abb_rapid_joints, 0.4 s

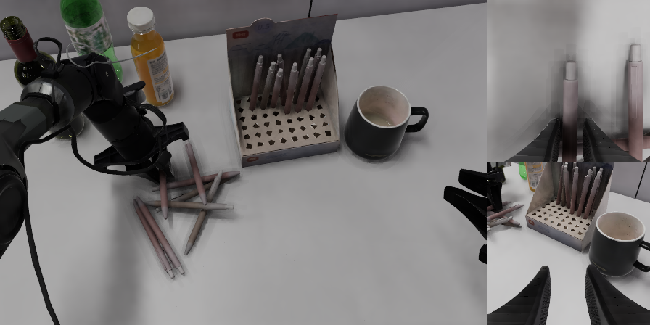R joints -41 70 -13 -96 -65 40, 244 -259 169, 74 57 -36, 61 -79 -1, 25. L joints -18 131 -95 -20 61 -11, 402 116 17, -10 -30 -95, 10 -95 29, 17. Camera 13 38 697, 49 -7 -87, -13 -99 0
T_ROB_R: MoveAbsJ [-40.9,70.1,-12.7,-95.8,-65.2,40.2], vmax, fine, tool0;
T_ROB_R: g_MoveTo 25.1;
T_ROB_L: MoveAbsJ [-17.9,130.9,-95.2,-20.5,60.8,-10.7], vmax, fine, tool0;
T_ROB_L: g_MoveTo 17.0;

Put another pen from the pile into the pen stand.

T_ROB_R: g_MoveTo 24.8;
T_ROB_L: MoveAbsJ [-18.5,131.2,-95.1,-20.6,59.8,-10.5], vmax, fine, tool0;
T_ROB_L: g_MoveTo 0.0;
